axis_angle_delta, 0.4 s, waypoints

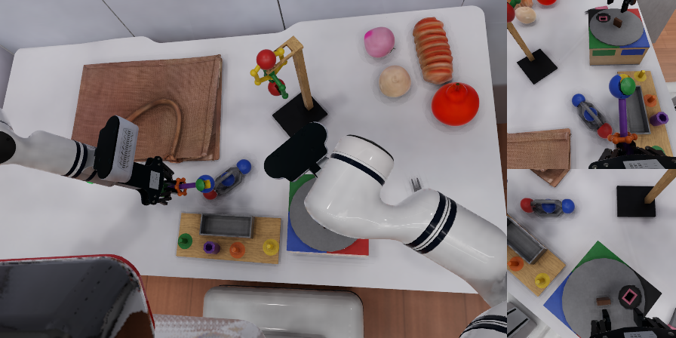R 249 -194 127, 7 6 -100, 65 -76 0, 37. L 287 120 127, -1 -43 -90, -100 1 1, 9. Camera 134 -204 831, 25 23 -94, 5 -97 -22

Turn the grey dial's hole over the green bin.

right position: -0.2 2.4 0.4; rotation: -0.55 0.68 0.48 6.1; gripper: 3.8
left position: 0.0 0.0 0.0; gripper: 0.0
